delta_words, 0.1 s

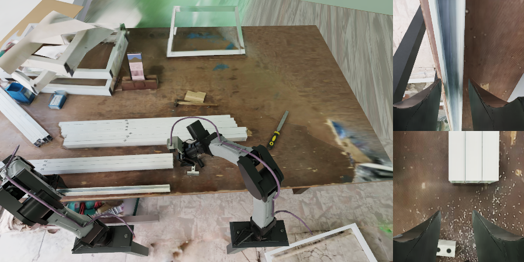R -62 921 416, -73 68 -6, -6 2 100, 37. L -568 939 283, -1 100 -2, -4 2 100, 32. Camera 978, 1 85 53, 100 -1 0

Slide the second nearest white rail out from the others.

R left 14 down 1 away 4 tipaway 0 L up 27 away 1 tipaway 0 open 2
